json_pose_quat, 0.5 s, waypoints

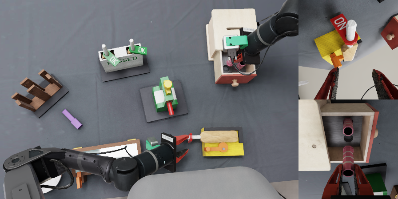R 486 -248 151, 2 27 -96, -99 10 1, 19. L 235 -53 115, 26 -77 -58, 87 -8 49, 41. Camera 211 64 921, 22 -3 -98, -12 -99 0
{"right": {"position": [0.486, -0.248, 0.151], "rotation": [0.098, -0.664, 0.736, 0.092], "gripper": 0.019}, "left": {"position": [0.235, -0.053, 0.115], "rotation": [0.437, 0.724, 0.517, -0.134], "gripper": 0.041}}

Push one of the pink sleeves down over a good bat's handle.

{"right": {"position": [0.486, -0.250, 0.164], "rotation": [0.099, -0.661, 0.739, 0.091], "gripper": 0.000}, "left": {"rotation": [0.436, 0.725, 0.516, -0.134]}}
